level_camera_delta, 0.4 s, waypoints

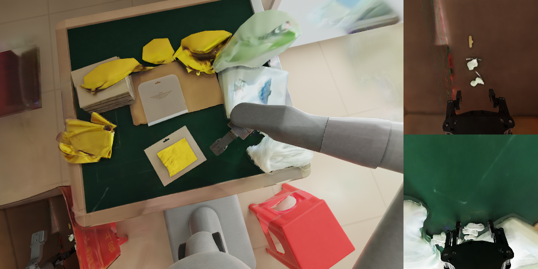R 162 688 168, 18 97 17, -70 1 71, 54. L -638 897 -382, -20 98 2, 92 19 34, 57. Camera 703, -1 98 19, 100 1 0

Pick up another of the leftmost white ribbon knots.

R500500500500500500494 L500500500500500500501
